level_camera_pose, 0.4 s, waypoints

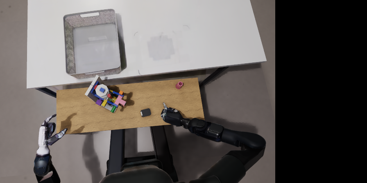R 156 1097 149, -10 87 48, -96 4 -27, 29, tips -55 89 160, -59 138 172, -48 91 112, -66 101 104, -85 106 97. L -346 878 59, 83 -8 55, -54 -34 77, 67, tips -5 81 164, -6 166 169, 13 109 112, 26 107 111, 47 108 113. Camera 1061, -1 97 22, 100 1 0
R539774287490587548404504473029t500500500i500500500m500500500r500500500l500500500 L414719265583492555446466577067t500500500i500500500m500500500r500500500l500500500

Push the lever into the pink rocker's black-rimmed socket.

R539778287489587548404503473035t500501500 L414719265583492555446466577072i500499500
